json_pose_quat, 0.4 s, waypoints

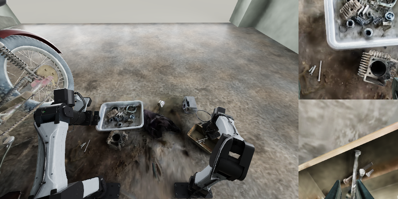R 294 -399 71, 11 -6 -99, -93 -36 -8, 18. L 279 301 300, 47 1 -88, 1 -100 -1, 98. Camera -46 -13 825, 66 0 -75, 0 -100 0
{"right": {"position": [0.294, -0.399, 0.071], "rotation": [0.007, -0.822, 0.566, -0.061], "gripper": 0.018}, "left": {"position": [0.279, 0.301, 0.300], "rotation": [0.005, -0.970, -0.004, -0.241], "gripper": 0.098}}

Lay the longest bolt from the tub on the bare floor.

{"right": {"position": [0.292, -0.402, 0.048], "rotation": [0.014, -0.798, 0.601, -0.051]}}
